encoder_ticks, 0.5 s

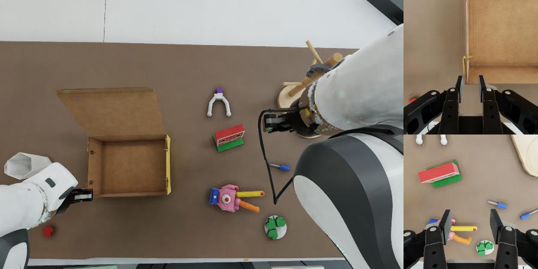R joints 32 5 -13 -94 1 99 17, 554 -201 271, 0 1 -100, 4 -100 -1, 50. L joints -1 -28 -14 -147 -7 120 -8, 384 328 131, -1 0 -100, 4 -100 0, 27. Camera 462 0 751, 15 -2 -99, 1 -100 2
2407,2107,1903,980,2054,3173,2244,50,2042,1724,1884,376,1963,3413,1953,27

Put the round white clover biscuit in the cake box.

2407,2106,1903,980,2054,3172,2244,50,1929,1655,1865,350,1938,3374,2028,71
